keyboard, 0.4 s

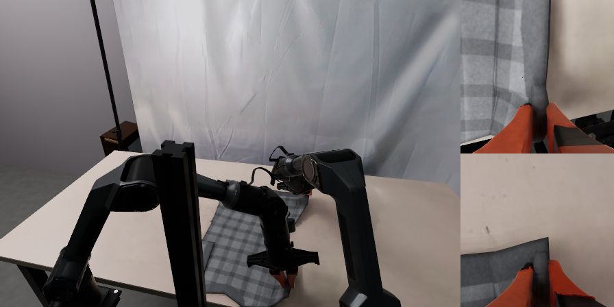R 279 566 727, 55 72 41, 82 -39 -42, 12. L 139 565 378, 27 95 -12, 94 -29 -18, 12. Camera 620, 0 49 87, 100 0 0

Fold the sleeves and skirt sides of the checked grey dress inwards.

R> a46 r2 w12 k2 q9 l17 x12 L> a46 w13 k5 e3 l17 x12
